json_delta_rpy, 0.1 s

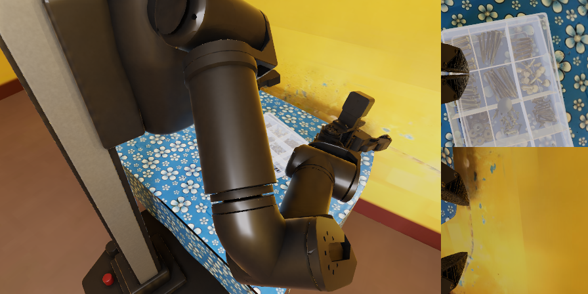R 479 -317 211, 97 -2 -26, -2 -100 0, 64. L 326 13 53, 25 -8 -96, -28 -96 1, 0. Camera -205 -534 697, 42 59 -69, 81 -58 0

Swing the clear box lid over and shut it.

{"right": {"grip": 0.70}, "left": {"position": {"x": -2.5, "y": 0.6, "z": 8.8}, "rotation": {"roll": 0.0, "pitch": 0.4, "yaw": -2.2}, "grip": 0.14}}
